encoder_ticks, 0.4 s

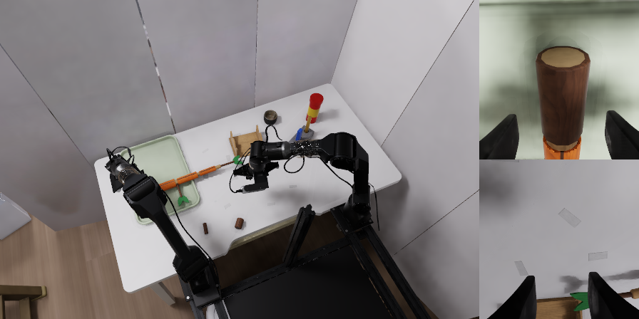R joints 57 108 -81 -12 64 -108, 240 -11 149, 16 -3 -99, 18 98 0, 33. L joints 18 126 -88 -15 62 -64, 400 384 54, -1 -25 -97, 100 0 -1, 57. Camera -333 279 1292, 49 -20 -85, -38 -92 -1
2697,3277,1124,1915,2775,823,33,2250,3480,1042,1874,2757,1317,57

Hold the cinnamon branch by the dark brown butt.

2697,3277,1124,1915,2775,823,32,2240,3497,1066,1866,2715,1333,55
